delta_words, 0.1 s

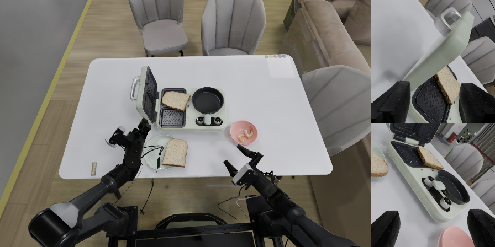R 175 789 303, -55 21 81, 58 -60 55, 66. L -198 742 413, -3 39 92, 65 -70 31, 48. Camera 957, -2 87 50, 100 2 0

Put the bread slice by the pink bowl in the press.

R left 43 down 4 away 11 tipaway 8 ccw 14 tipright 11 close 6 L left 57 down 7 near 36 tipnear 2 cw 10 tipleft 21 close 1
